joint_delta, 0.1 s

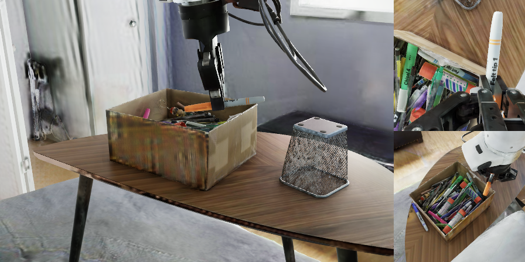R joints 9 13 5 -93 -4 98 -11, 580 129 153, -14 -9 -99, -45 89 -1, 12. Camera 179 780 381, 53 -78 -35, -83 -56 0

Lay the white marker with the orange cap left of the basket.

R503378503331523588569489
